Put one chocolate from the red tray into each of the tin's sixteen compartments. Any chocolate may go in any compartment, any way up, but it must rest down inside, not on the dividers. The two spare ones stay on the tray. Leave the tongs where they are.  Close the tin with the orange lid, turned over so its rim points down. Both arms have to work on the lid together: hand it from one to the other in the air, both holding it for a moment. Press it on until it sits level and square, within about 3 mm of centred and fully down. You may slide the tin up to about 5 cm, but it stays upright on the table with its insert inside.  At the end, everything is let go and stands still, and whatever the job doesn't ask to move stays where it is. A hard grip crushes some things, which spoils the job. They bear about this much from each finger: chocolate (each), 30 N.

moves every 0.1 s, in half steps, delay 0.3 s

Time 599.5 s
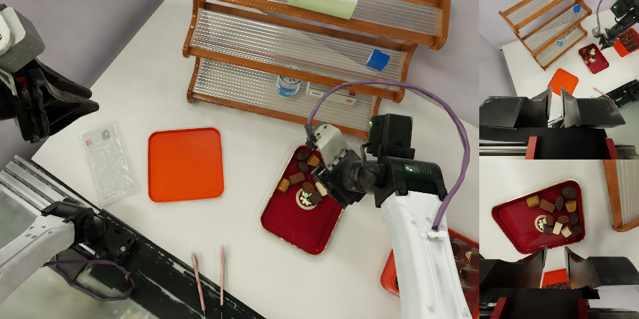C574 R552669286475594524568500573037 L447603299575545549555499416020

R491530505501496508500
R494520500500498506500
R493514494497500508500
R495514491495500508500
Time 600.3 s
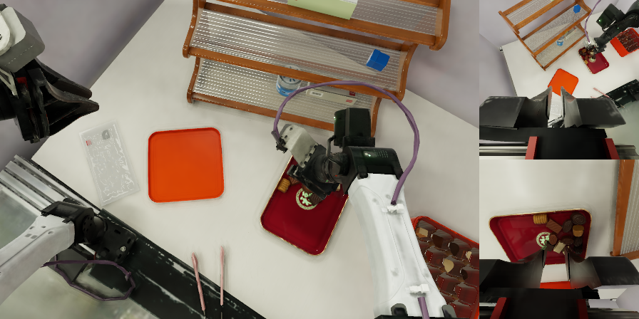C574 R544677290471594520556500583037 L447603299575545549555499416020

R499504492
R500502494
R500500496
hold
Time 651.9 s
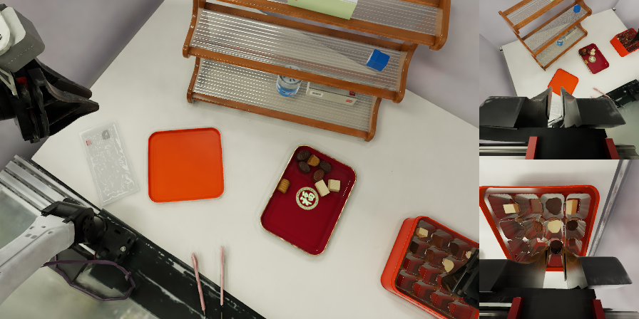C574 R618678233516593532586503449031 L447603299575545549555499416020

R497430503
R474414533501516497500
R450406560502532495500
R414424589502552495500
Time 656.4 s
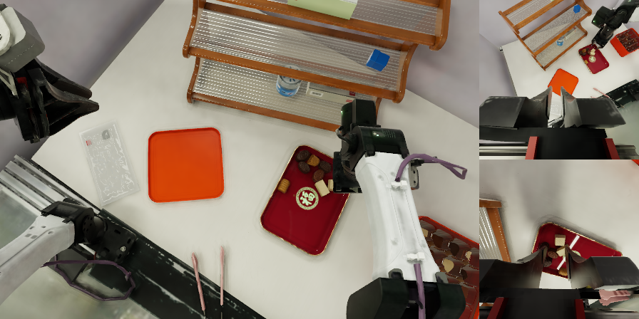C574 R563682289537593499489503401039 L447603299575545549555499416020

R498532494
R496534491496500501500
R498532488
R498530488494500500500
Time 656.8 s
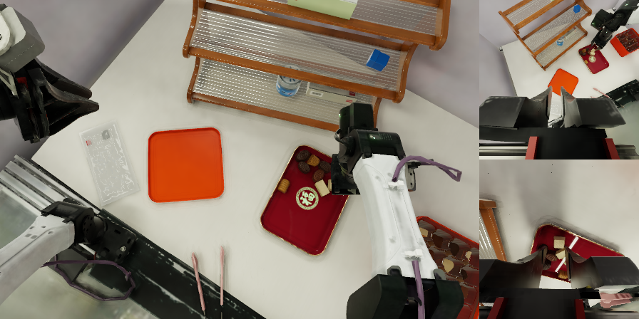C574 R563684289537593499489504401039 L447603299575545549555499416020

R498528488
R496524491
R497524493
R497524493
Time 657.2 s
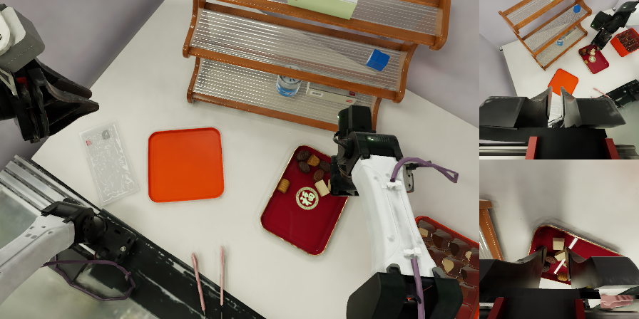C574 R563685288537593499489503401039 L447603299575545549555499416020

R497522493
R497520493
R498516494
R499508496
R498504501
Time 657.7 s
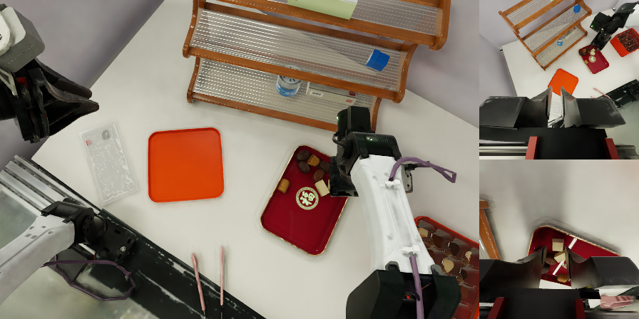C574 R563687288537593497489502401039 L447603299575545549555499416020

hold
hold
hold
hold
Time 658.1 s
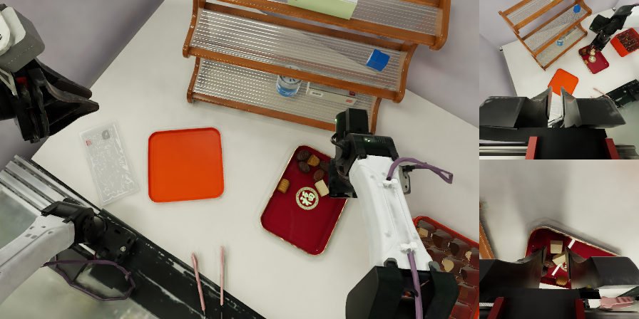C574 R563689287537593496489501401039 L447603299575545549555499416020

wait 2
R500500500500500500494
R500498500500500500494
R500498500500500500488
R500500500500500500488
R500500500500500500488
R500498500500500500491
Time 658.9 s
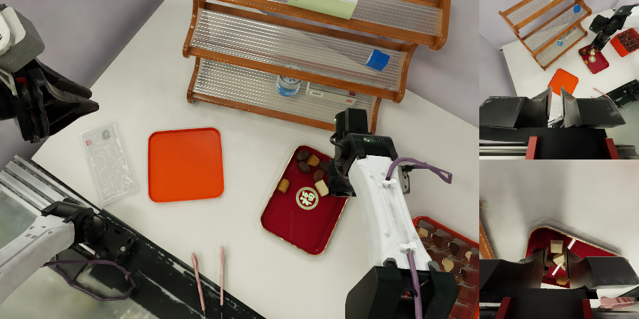C574 R563689287537593497489501401033 L447603299575545549555499416020

R500500500500500500494
R500500500500500500494
R500476500500500500504
R499454498
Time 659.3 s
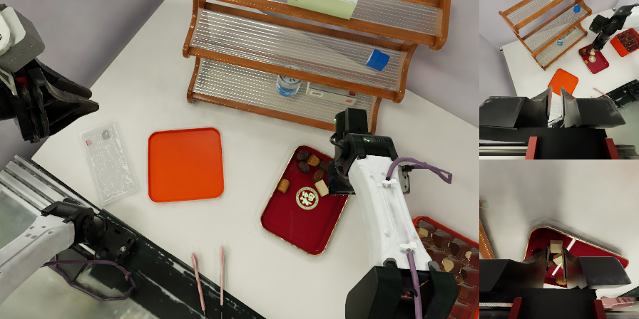C574 R563689287537593497489501401026 L447603299575545549555499416020

R506412493500506500500
R513374491504512500500
R542368458504518500500
R572380419502524499500
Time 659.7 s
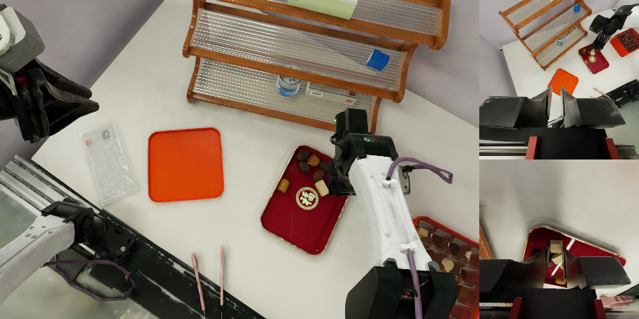C574 R562687286537593495489499401026 L447603299575545549555499416020

R597398383502528499500
R617416369502532499500
R619438368502530499500
R611450378502526499500
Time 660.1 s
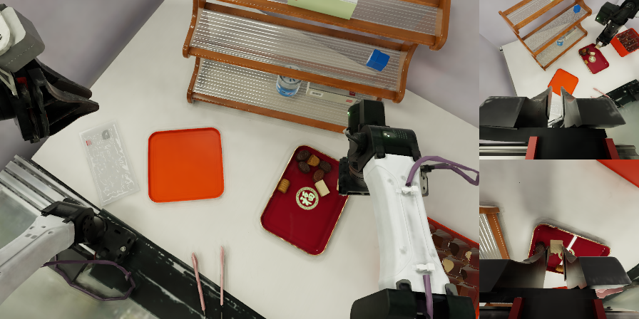C574 R566674283537593494483500402026 L447603299575545549555499416020

R607462382504522499500
R608464385506520498500
R609470387507518497500
R611474388507518497500
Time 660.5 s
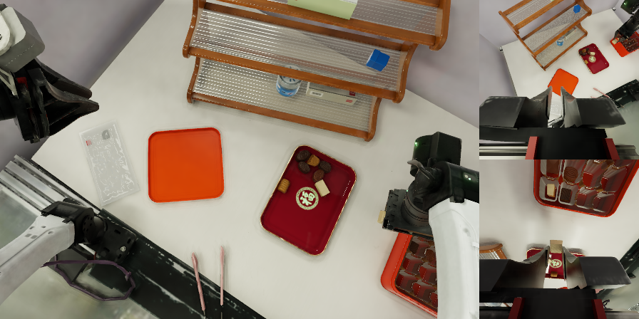C574 R584667262534593485464499407026 L447603299575545549555499416020

R594496406507512497500
R578516425506506498500
R546528459506498498500
R529530487507494495500
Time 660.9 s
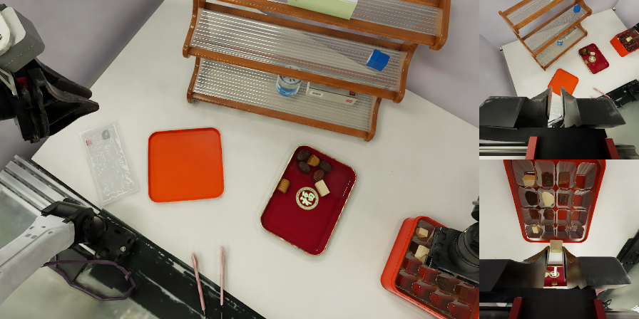C574 R600665244531593480450498413026 L447603299575545549555499416020

R517514504509492495500
R514500508509494495500
R512490508509496495500
R508488505507496497500
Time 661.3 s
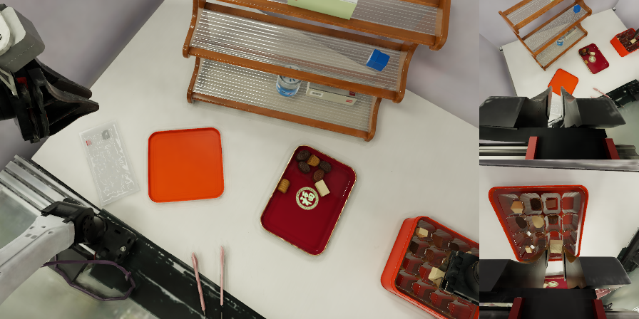C574 R607671235529593477447496415026 L447603299575545549555499416020

R505488502506496498500
R504488500506496498500
R503488501506496498500
R503488501
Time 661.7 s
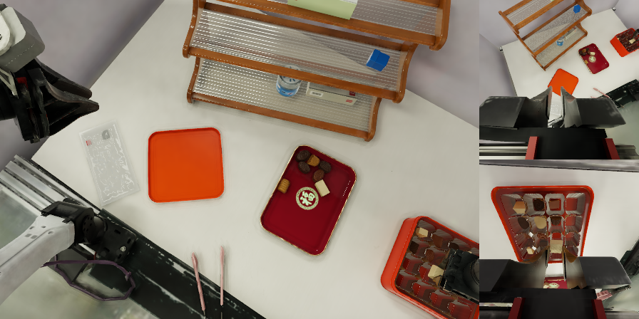C574 R608672236531593479448498415026 L447603299575545549555499416020

R503490501
R502496499
hold
hold
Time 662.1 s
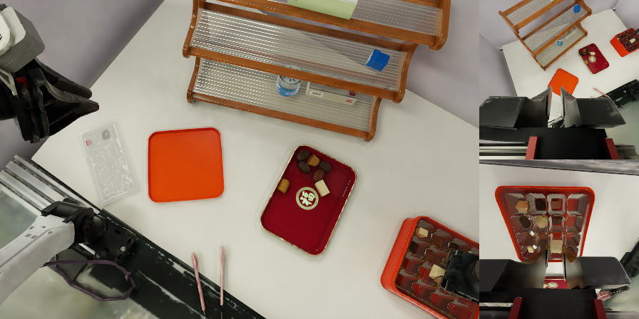C574 R608671236533593481450500413026 L447603299575545549555499416020

hold
hold
hold
R504510505501502497500
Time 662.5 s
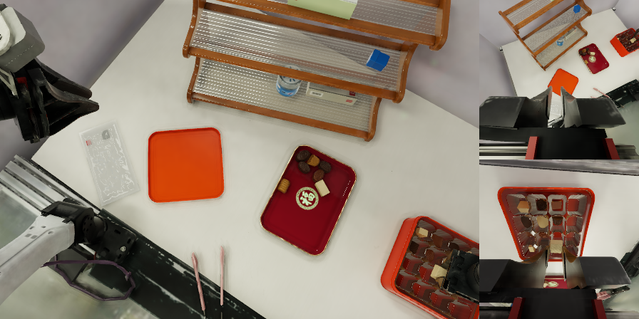C574 R608670236532593482450501414026 L447603299575545549555499416020

R508520510505502496500
R507528506
R503532501
R502528499502502499500
R502524499
R503518503500500500500
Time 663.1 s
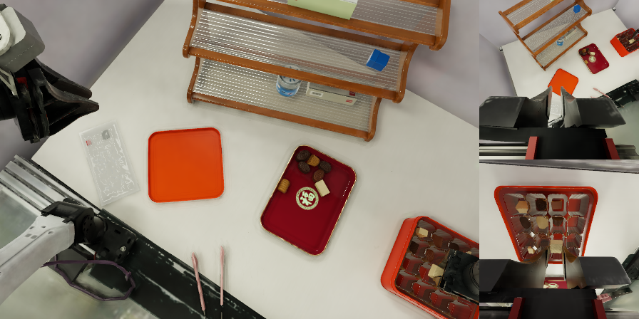C574 R608673236533593483450502414026 L447603299575545549555499416020

R501518502
R500516500
R497518499496500501500
R497516497
